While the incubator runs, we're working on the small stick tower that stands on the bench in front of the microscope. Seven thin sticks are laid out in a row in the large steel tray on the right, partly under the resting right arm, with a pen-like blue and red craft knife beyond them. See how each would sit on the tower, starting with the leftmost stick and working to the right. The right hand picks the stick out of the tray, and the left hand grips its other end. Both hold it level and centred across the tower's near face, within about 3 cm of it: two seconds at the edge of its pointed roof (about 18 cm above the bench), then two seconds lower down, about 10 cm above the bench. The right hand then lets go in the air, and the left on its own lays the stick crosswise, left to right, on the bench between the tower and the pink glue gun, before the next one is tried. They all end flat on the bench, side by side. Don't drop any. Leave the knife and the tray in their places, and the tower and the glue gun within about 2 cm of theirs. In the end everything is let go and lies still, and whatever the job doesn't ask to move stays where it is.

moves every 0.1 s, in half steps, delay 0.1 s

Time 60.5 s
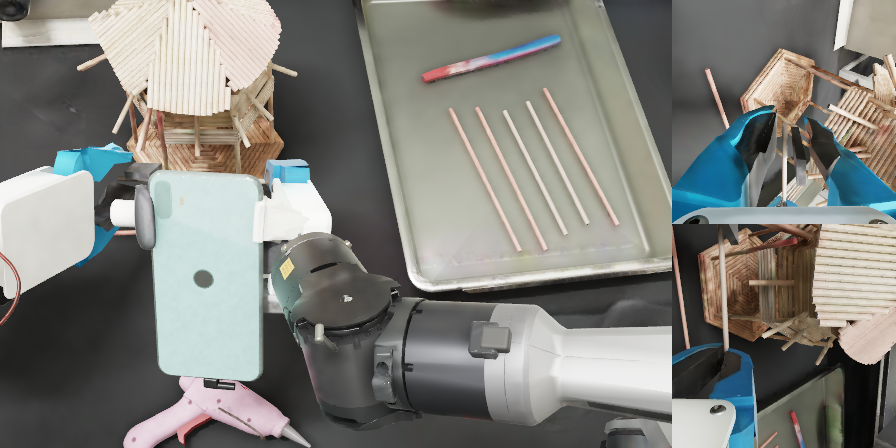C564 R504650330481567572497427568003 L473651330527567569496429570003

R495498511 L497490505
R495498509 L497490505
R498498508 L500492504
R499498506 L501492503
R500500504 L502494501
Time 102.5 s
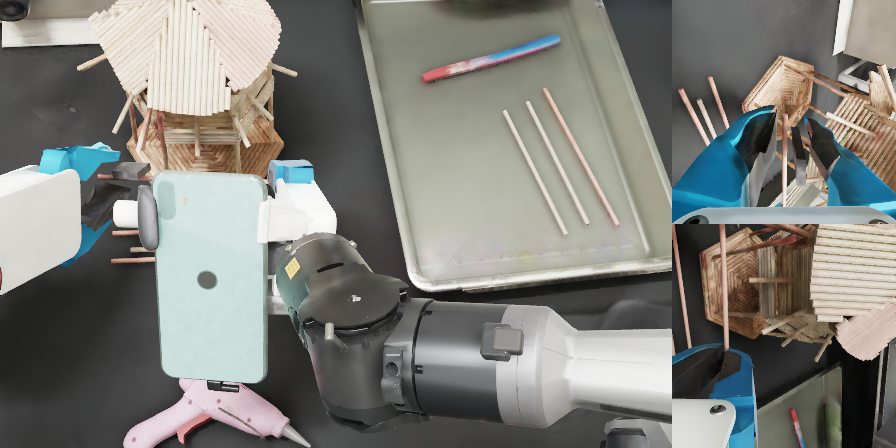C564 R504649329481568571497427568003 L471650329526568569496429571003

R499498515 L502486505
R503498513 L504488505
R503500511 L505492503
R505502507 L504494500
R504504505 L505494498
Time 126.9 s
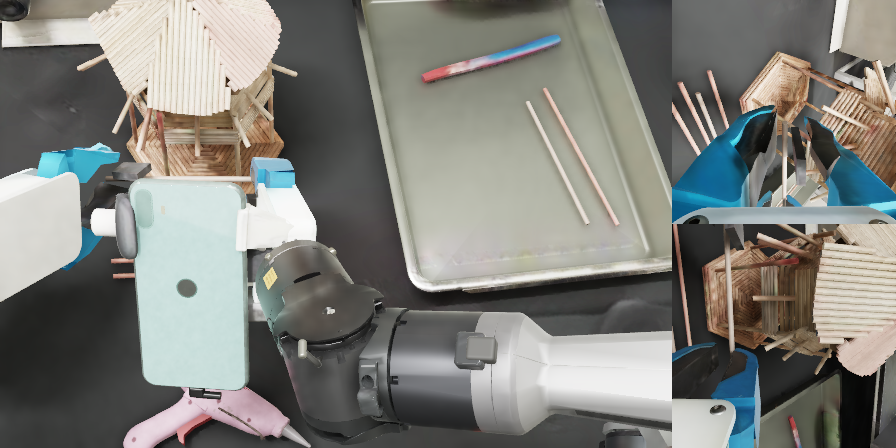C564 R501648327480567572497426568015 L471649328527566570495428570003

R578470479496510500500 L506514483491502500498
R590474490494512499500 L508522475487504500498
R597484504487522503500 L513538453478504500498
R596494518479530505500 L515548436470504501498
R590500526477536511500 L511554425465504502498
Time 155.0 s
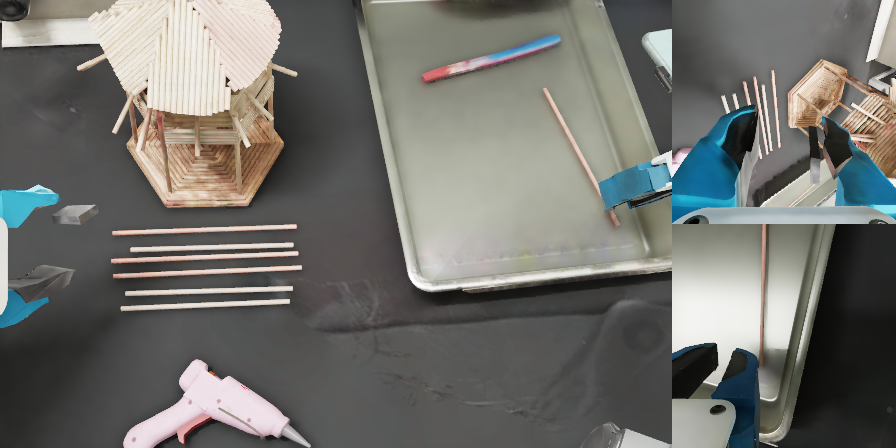C564 R590659336478595524593513534015 L463643310527579555495444583028

hold
hold
R508510506496500500500
R516520513490500497500
R520534517483498494500
R523542516479498492500
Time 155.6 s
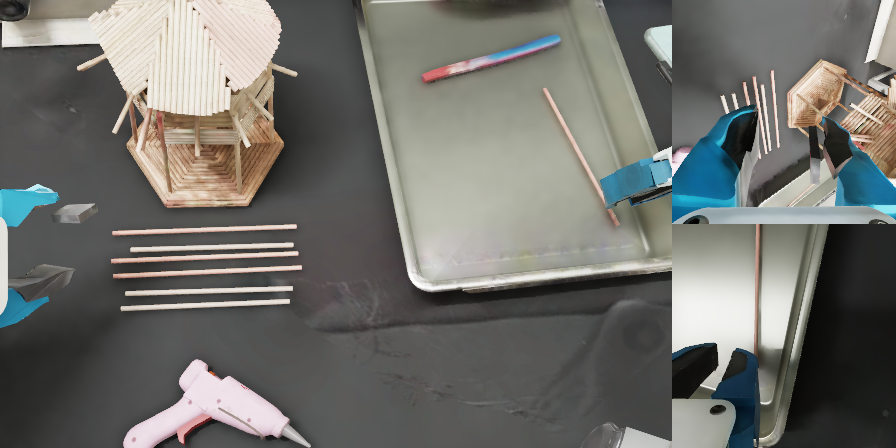C564 R591661338479595521593513534015 L463643310527579555495445583028

R516534508483498494500
R509532500489498495500
R504530497491498495500
R503524499496496495500
R503524499
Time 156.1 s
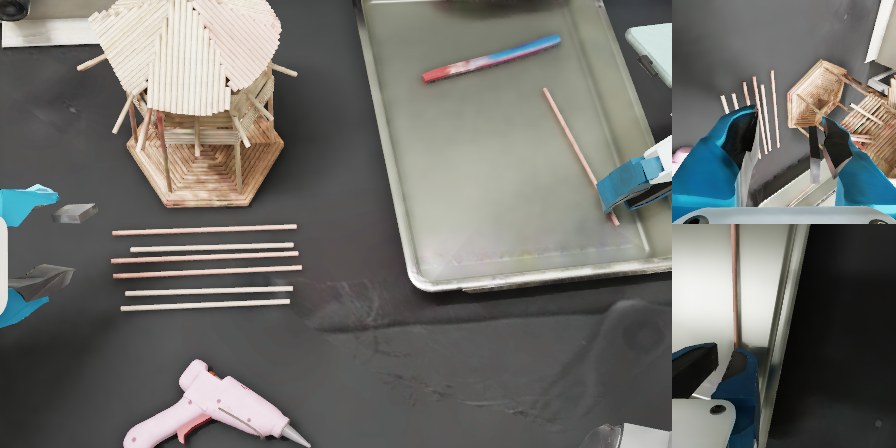C564 R593667339480597512593515533015 L463643310527579555495445583028

R504524500
R503522499
R501522498
R501522498
R501522498
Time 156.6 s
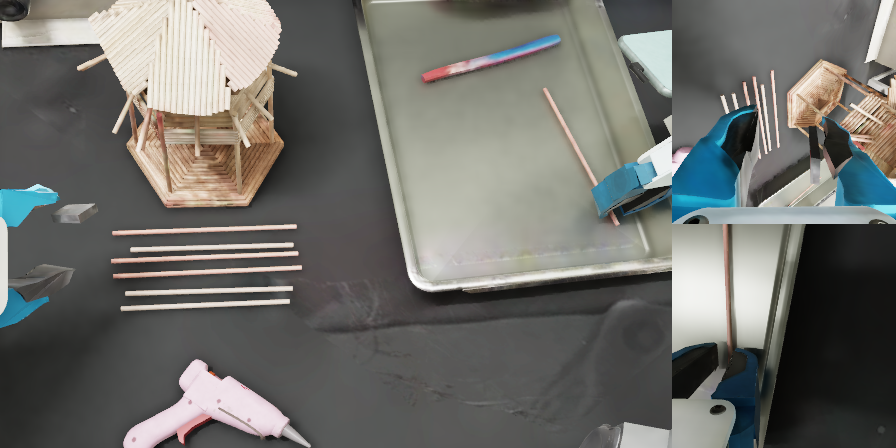C564 R593670339481598511593514533015 L463643310527579555495445583028

R503524499
R503526499
R504522500
R506518501500498496490
R506518501500498496490
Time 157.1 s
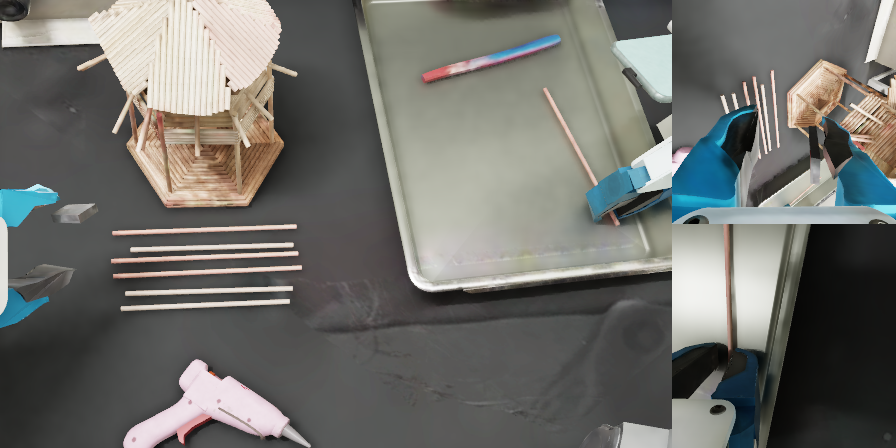C564 R593672339481598511593515533012 L463643310527579555495445583028

R504518500
R505518498
R505516498
R507516499
R507516499
R505516498
R505514498
R504514500
R504516500
R504514500
R504514500
R504516500
R504514500
R504514500
R504516500
R505488498503500499500
R505464498504500500500
R496438495514498503500
R488414494523494503500
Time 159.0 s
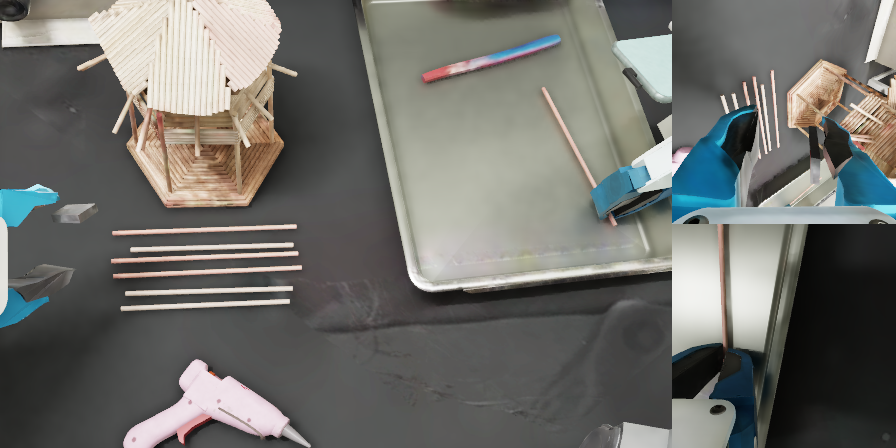C564 R593671339481597512593514533003 L463643310527579555495445583028

R478410491527492505500
R447430484519482498500
R425450480513474493500
R423464479507474490500
R422474476505470485496
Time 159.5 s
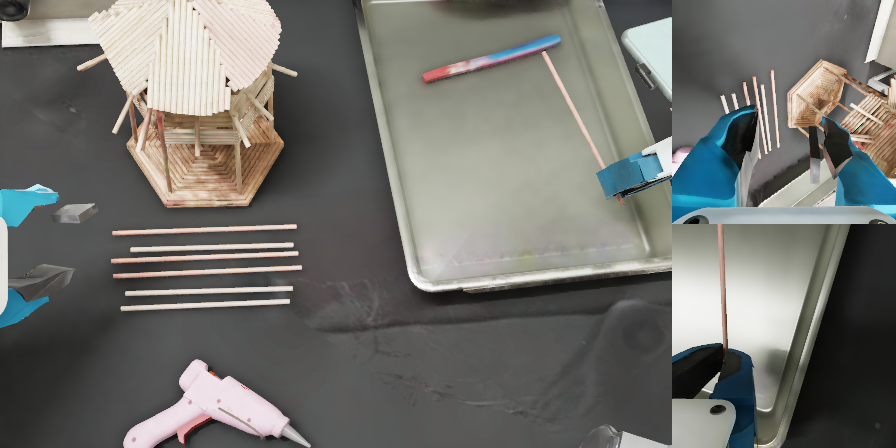C564 R587658338482595525590506544003 L463643310527579555495445583028

R423478474506468480500
R441482479504476484500
R443482480506476483498
R438480477509472482498
R446482482509476487498
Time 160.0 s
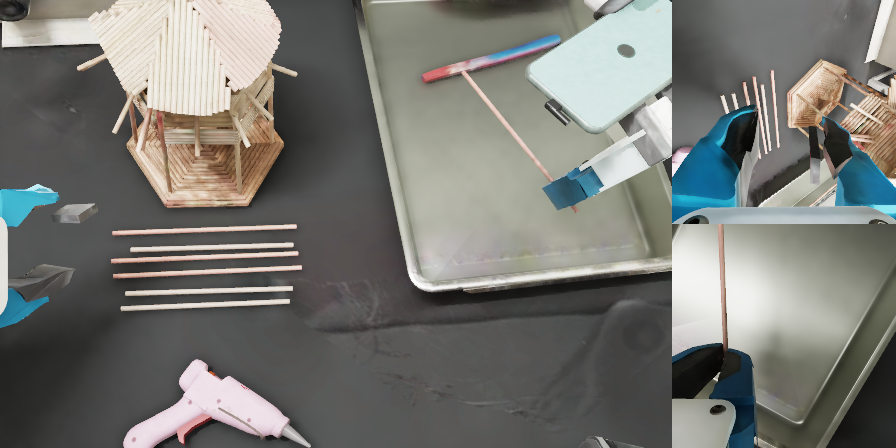C564 R572656333487596523578496562003 L463643310527579555495445583028

R442482477509476487498 L499496502
R437480474512472486498 L500490504504500500500
R443482475511476488498 L500490504
R443480471513474488498 L503484508504500500500
R439480466513472488498 L503478511506500501500
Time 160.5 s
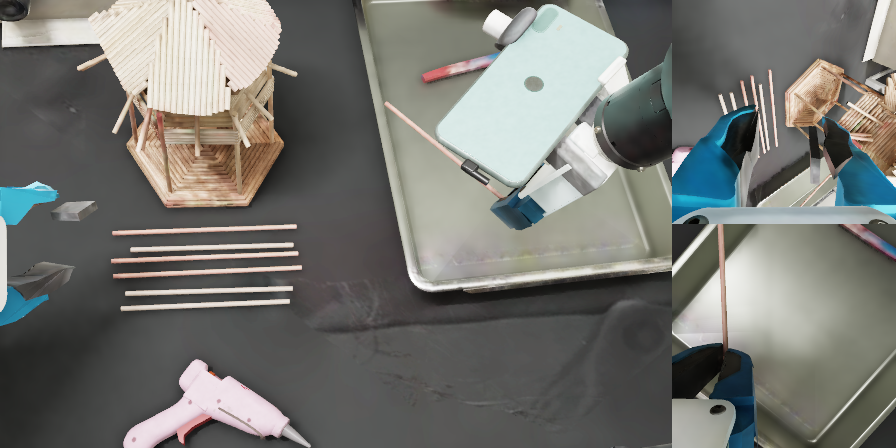C564 R559654328491596526563485576003 L463642310527579555495444582028

R444480469512474490498 L503476513508500502500
R443480466513474491498 L503474511508502502500
R439478462515472492498 L503474513510502503500
R449480467514476494498 L503476511508502502500
R448476474517474493498 L505474512508502502500
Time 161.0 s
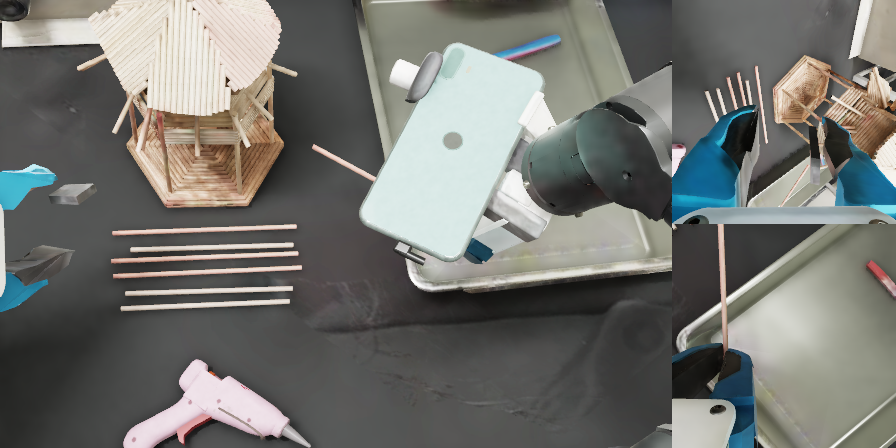C564 R546652321492595531543475587003 L464638313527576559494440580028

R445472476521470490498 L505470512510500503500
R437462486529466488498 L504466513512500504500
R436456494531468487498 L504464513513500502500
R437448508535472489498 L504464513513500502500
R436442519537476490498 L504464513511500501500
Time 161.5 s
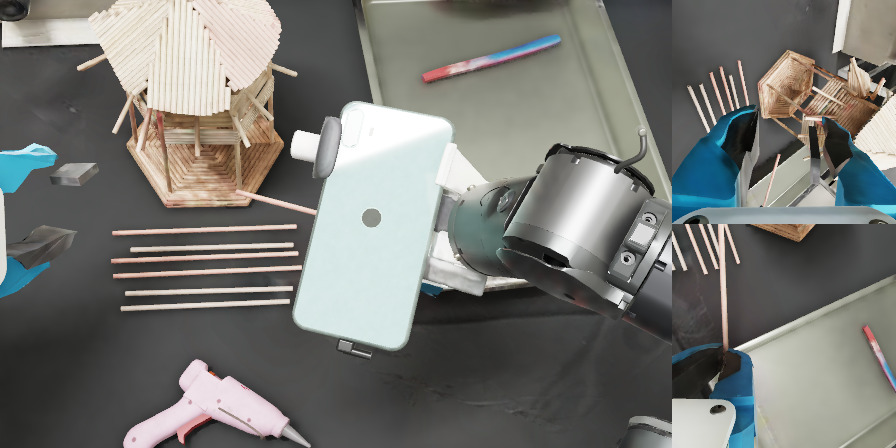C564 R532647317490589544518458589003 L465632315527573563495436576028

R456454520528484494498 L503472511508500502500
R454452519527488496498 L503474508508502502500
R448448518529488497498 L503474508508502502500
R444446518528486498498 L503474508508502502500
R439442518529486501498 L505474507508500502500
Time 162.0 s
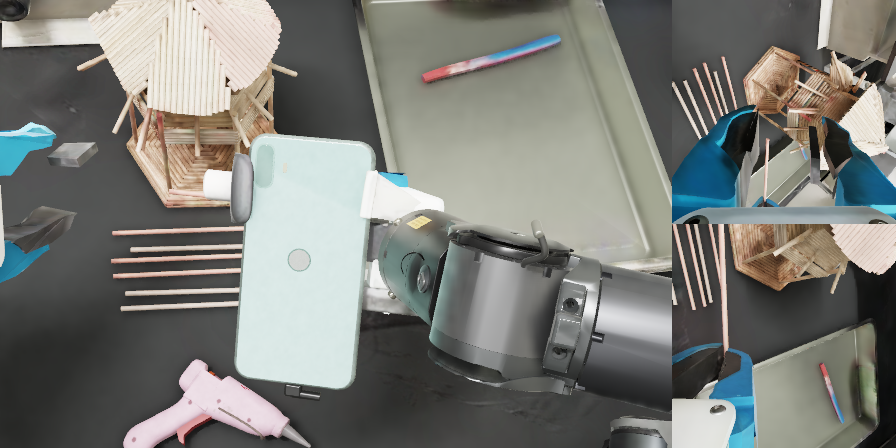C564 R520640319486579559503441580003 L465627316527570566495432573028

R437440517528488503498 L508474506508502502500
R431438516527486505498 L505472507511500501500
R454452515521492504498 L501478507508500502500
R470460532514496503498 L506492519
R477466545510498503498 L511504528
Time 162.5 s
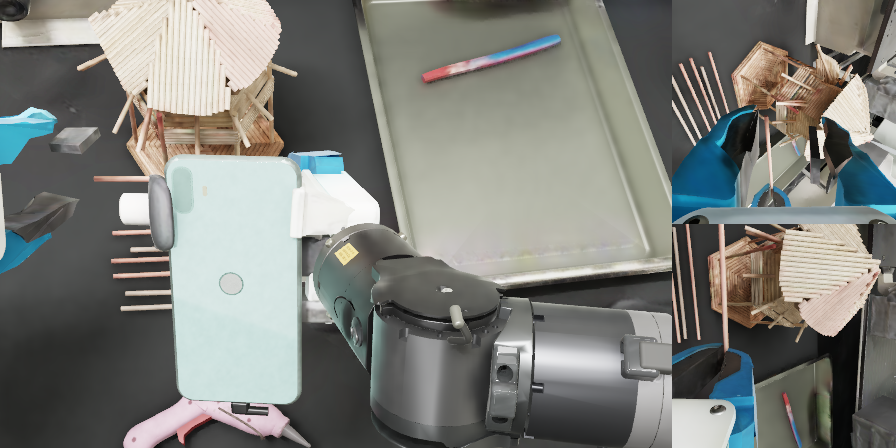C564 R507632322479569569496429570003 L466623317527567569495429571028

R482472540507498504498 L509506527
R489476526505498503498 L509512531
R495480513 L510520532
R497480510 L511518528
R498480508 L508520524
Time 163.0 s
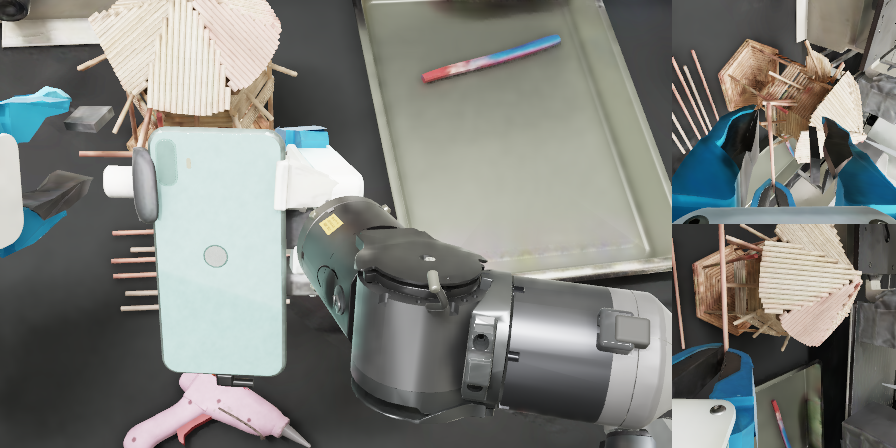C564 R504631326477568570496428569003 L468624322527566571495428569028

R498482508 L508522520
R501486507 L508522520
R502490505 L509524518
R503494504 L505522512
R504496502 L505524512
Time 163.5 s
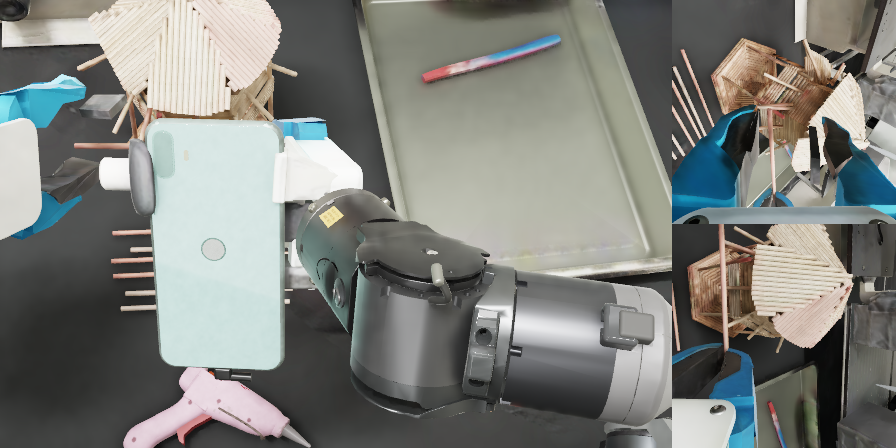C564 R504629327477567570496427568003 L470625326527565571495428569028

R504498502 L505526512
L505524512
L504520509
L503516504
L503516504499502502472
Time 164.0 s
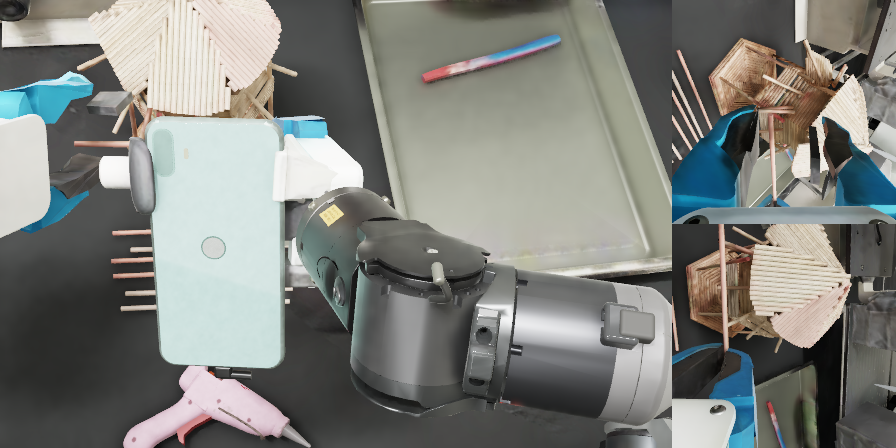C564 R504629327477567571496427568003 L470627327526566571495428569028

L501516503499502502472
L501512503499502502487
R501506494 L501504507
R501504494 L499502506
R500504496 L499502506
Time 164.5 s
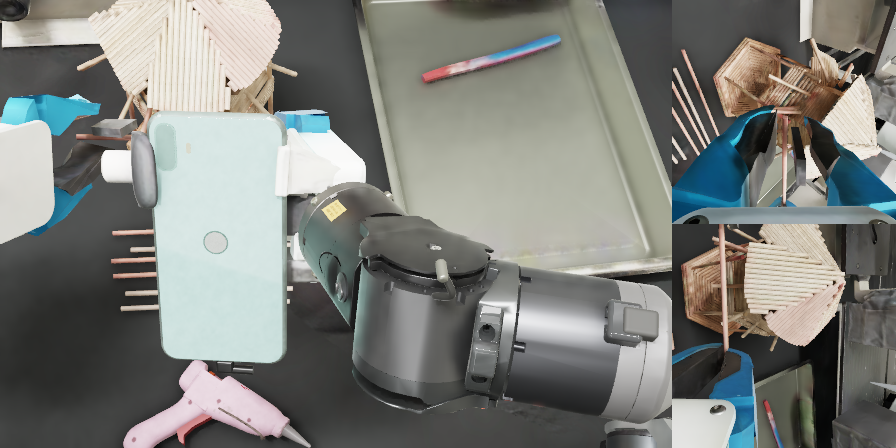C564 R504628328477566571497426567003 L471629327527566570495429570003

R500504496 L498502504
R498504495 L496502503
R498502495 L496500503
R498502495
R497502496
R497502496
R497502496
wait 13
R498508499 L500508500
R499518497 L499516497
R497532496 L499530497
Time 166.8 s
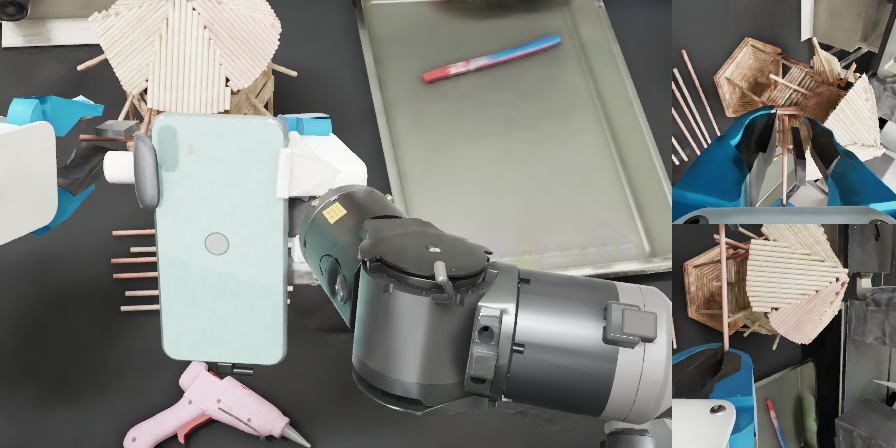C564 R505629328478567571497427568003 L471630327527567569496429570003

R497538496 L496536498
R496540498 L496538498
R494540499 L494538499
R493542501 L494538499
R493542501 L494536499
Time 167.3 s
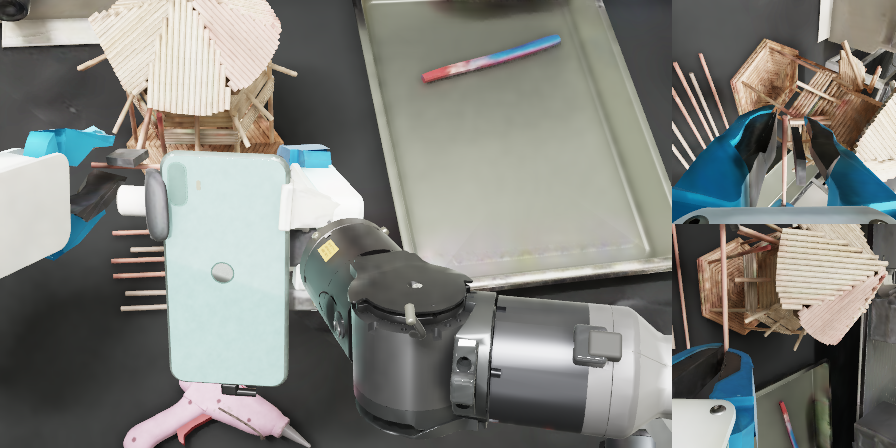C564 R506638326478567570497427569003 L472639326528568568497430571003

R493542501 L494536499
R495538502 L496534500
R495526504 L496522500
R495518513 L496512512
R495512522 L497506519
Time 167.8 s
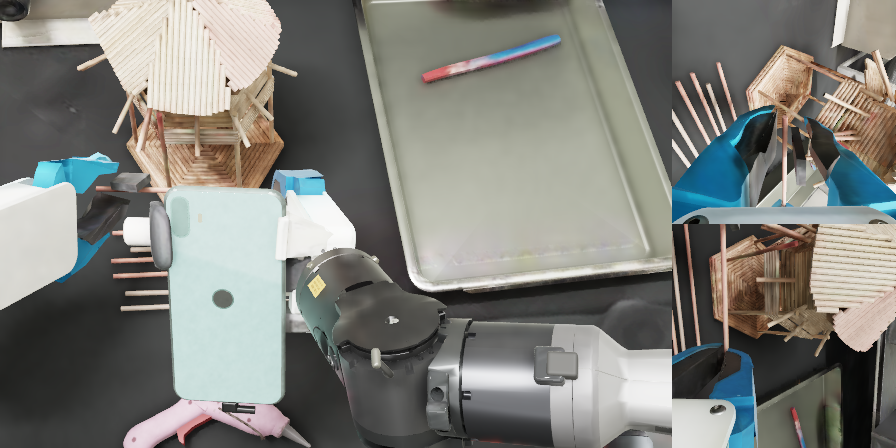C564 R505646325477567571497427568003 L472647325527567569496429570003

R495510527 L495504522
R495510527 L495504522
R495506522 L495500518
R495506522 L496500516
R494506524 L497498519
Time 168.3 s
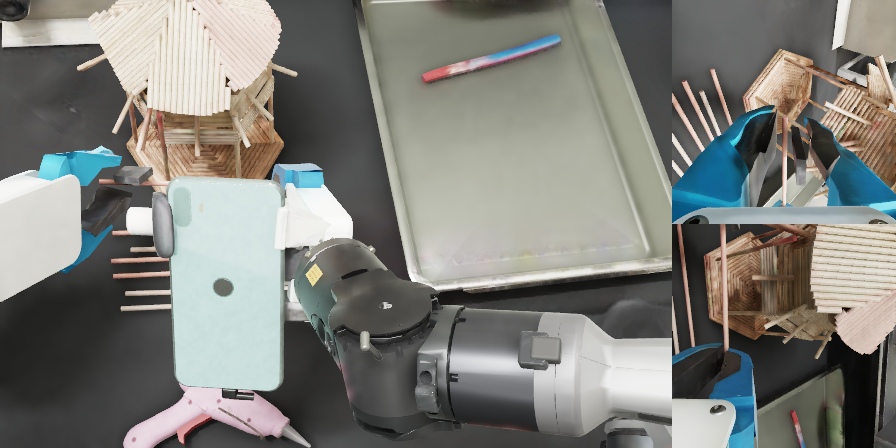C564 R505648328477567571498427569003 L472649328527567569497429570003

R496504525 L497498519
R496502521 L497496514
R496500516 L497494510
R496500512 L497492505
R496498512 L497492505
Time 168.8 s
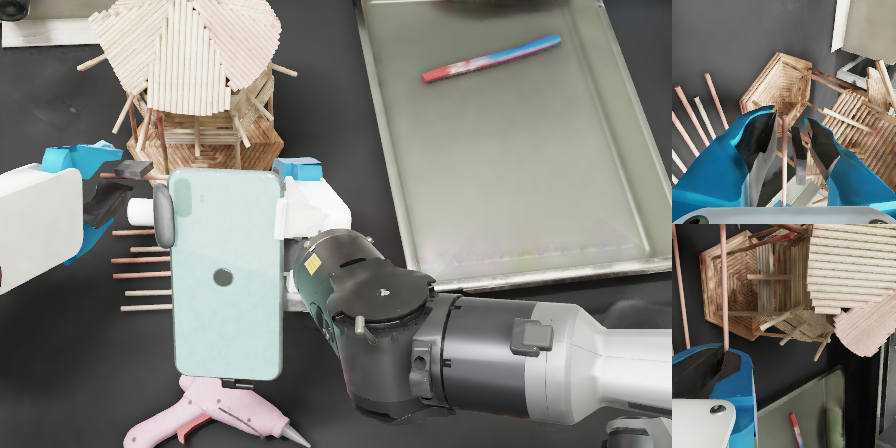C564 R505649330477567570498427569003 L471650329527567569497429570003

R496498512 L497492505
R499500511 L500492504
R501500507 L501494503
R502500505 L504496500
R503502504 L505496498
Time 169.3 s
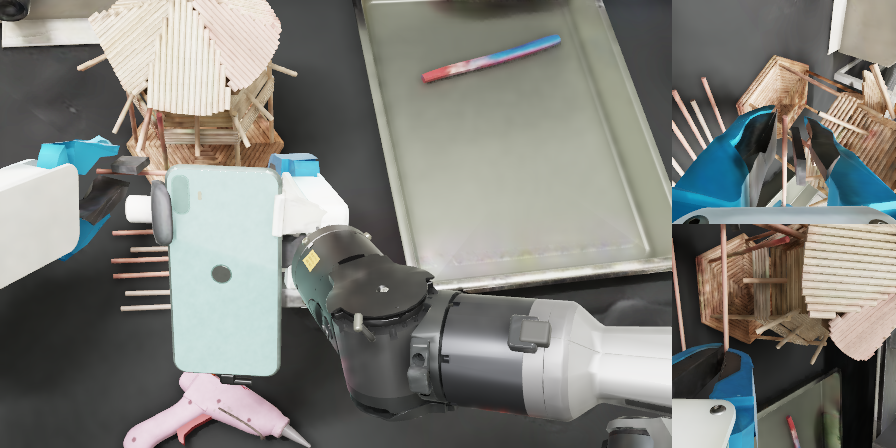C564 R504648331476566571498427568003 L471649330527567570497428570003

R504502502 L505498498
L505498498
L504498497
L503498499
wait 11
R500500500501500498514
R500502500501500498513
R500500500500502500509
L502504496
R500496500 L502504496
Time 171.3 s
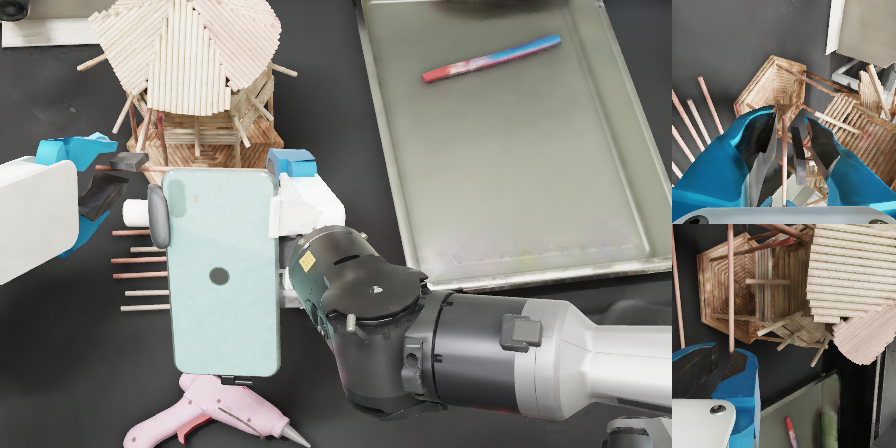C564 R504649331477567571495426567015 L470648331527566570496428569003

R500496500 L502504496
R507486490 L501504498
R516478481 L499504497
R538466479 L504508484496500500498
R559458481 L508514471492502498498
R581460487 L516524447485506499498
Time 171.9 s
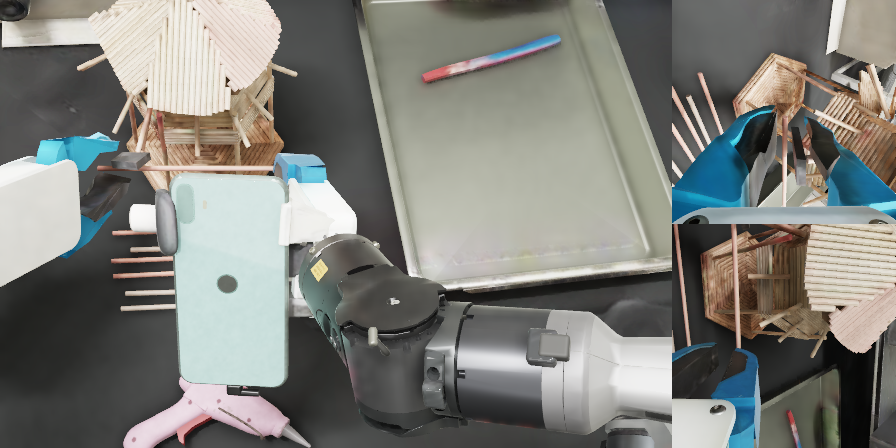C564 R507646328477567571497427568015 L471648331527566570493429570003

R590464492 L521538423477510502498
R591472493501502498525 L520550407470510502498
R593476494501502498525 L515558400467508503498
R594482492501502498512 L507560398466506505498
R595486490 L503560398465506507498
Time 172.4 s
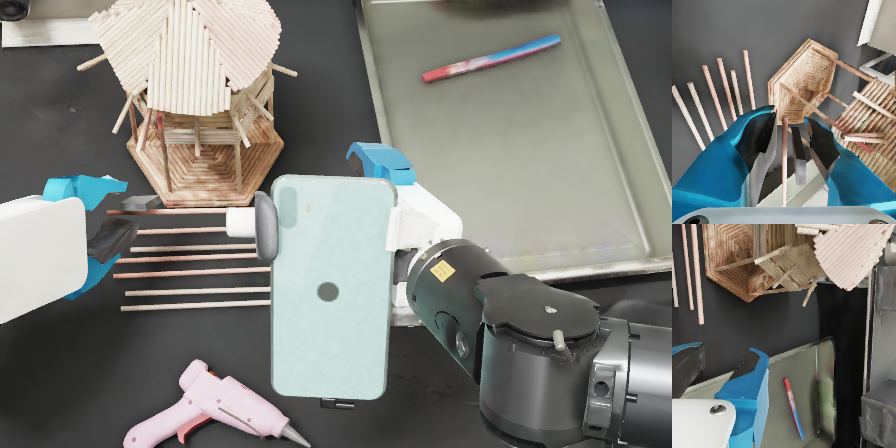C564 R523639325476566571497427568040 L474651319530573561492438578003

R581492492 L495562401464504509498
R566498493501500498500 L489564402461502511498
R542500497 L489566420458500512498
R521498499 L488566440455500513498
R511498501 L490566463464502513498
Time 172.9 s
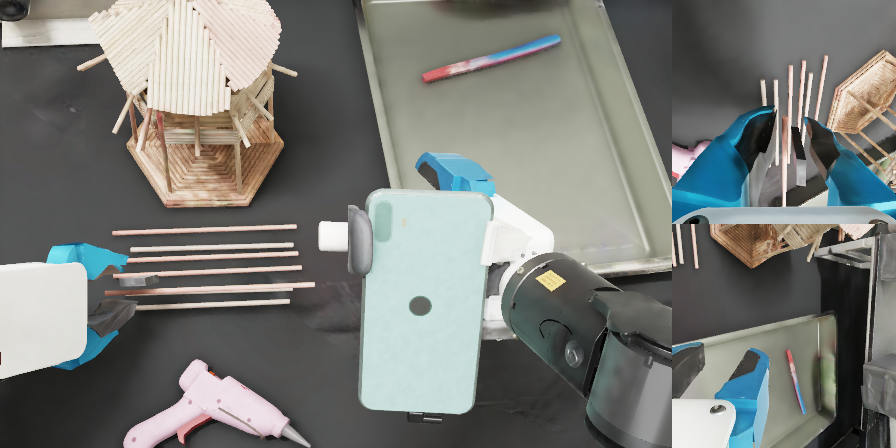C564 R535638323477567571496427568040 L474659304527586544491457590003

R507498504 L491566473474504511498
R509498505 L492560476482506509498
R507496504 L492548480489506508498
R505498503 L491542482492506507498
L494538481495508506498
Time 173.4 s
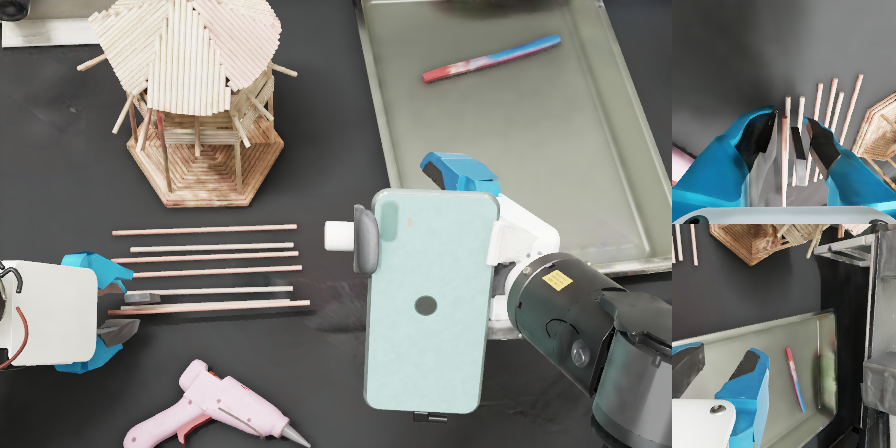C564 R536638323477567571497427568040 L474667302524591533490469594003

L492534480495508506498
L492530480495508506498
L494526481493508505514
L494526481493508505508
L494524481495508506500
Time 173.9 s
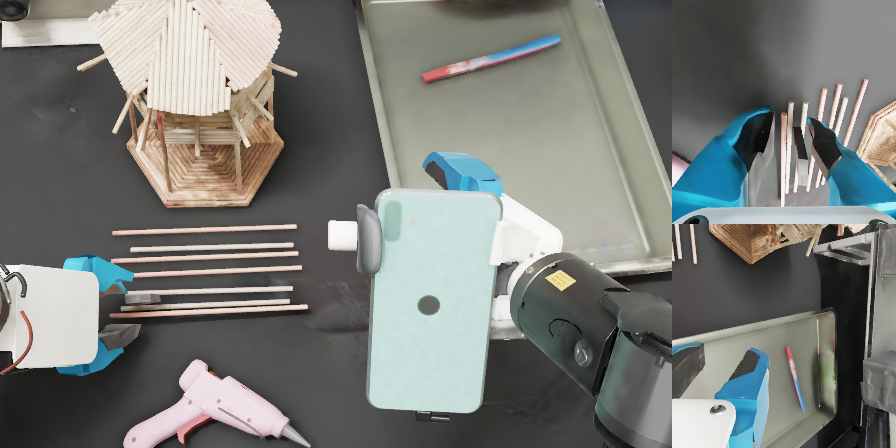C564 R537638323478567571497427568040 L474669302523592533490469594009

L494522481495508504500
L495504484495506504500
L497486489496506503500
L491456500502502501500
L487430509508502497500
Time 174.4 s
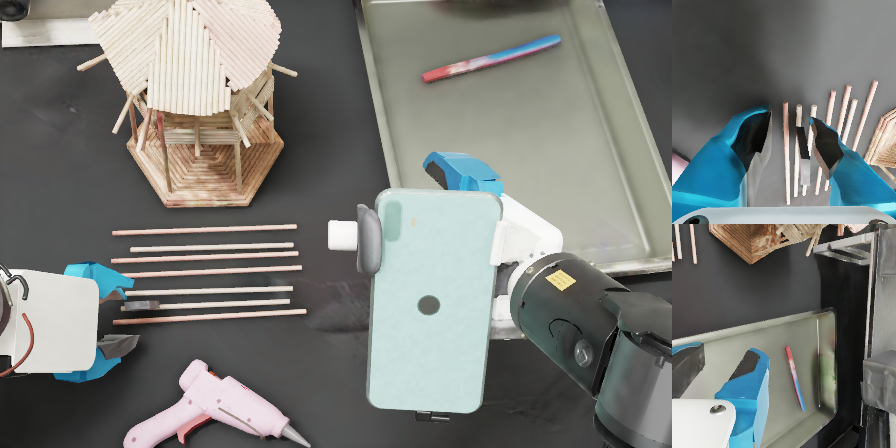C564 R537638323478567571497427568040 L473669301523592530493470595010

L486436511508502497500
L478432516516502495518
L476430521521502495518
L479438519519502494509
L480442517520504497500
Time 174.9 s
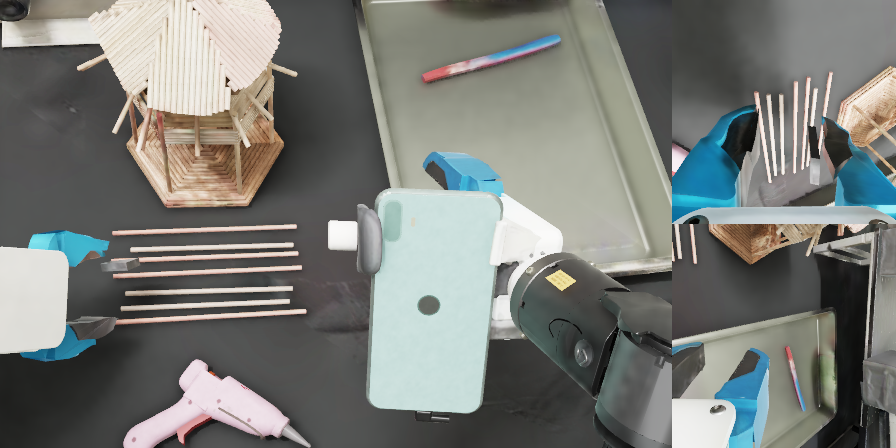C564 R537638323478567571497427568040 L469657305525589539493462592028

L482448513520504497500
L483450511517502497500
L486454511514502498500
L489460508513502497500
L493466505512502499500
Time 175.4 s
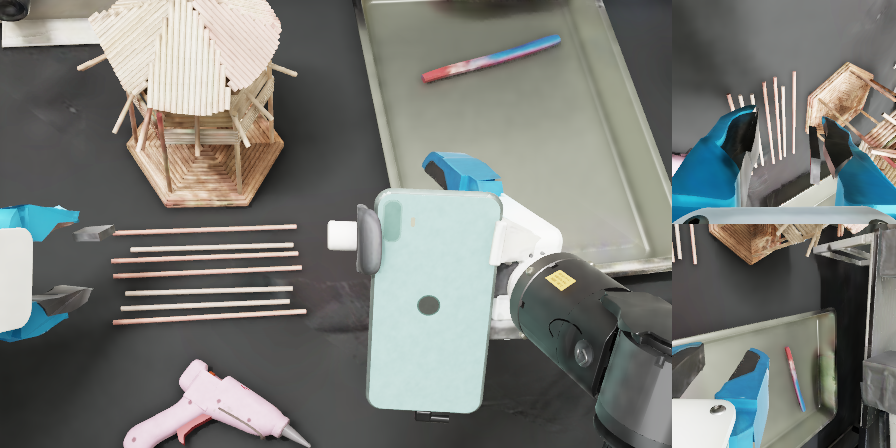C564 R537638323477567571497427568040 L465649309527583548494452587028

L495470502510502498500
L495472502509500500500
L494472504509500500500
L494472504509500500500
L494474504507500499500
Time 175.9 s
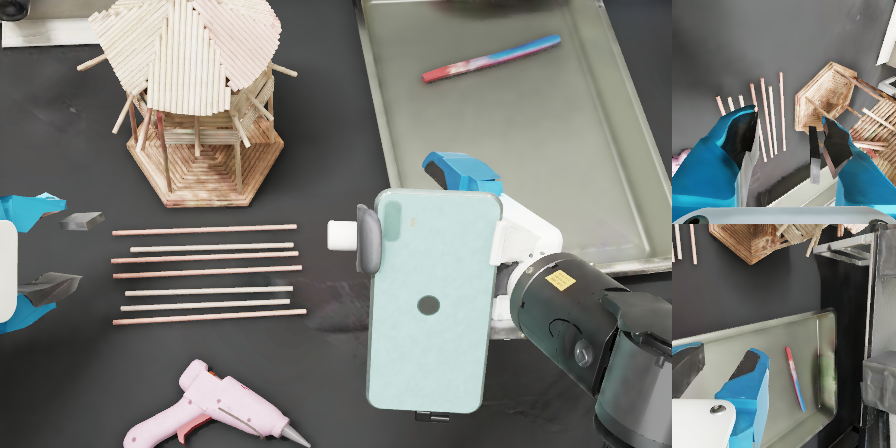C564 R537638323477567571497427568040 L464646310527581552495447585028

L497478501505500498500
L501482498
L504486497
L505486496
L504486497
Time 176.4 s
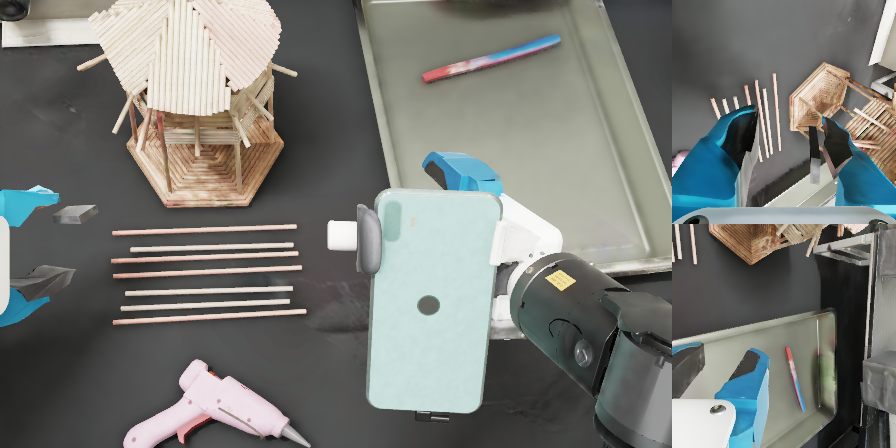C564 R537638323477567571497427568040 L463645311527580554495445584028

L504490497
L501494498
hold
hold
hold
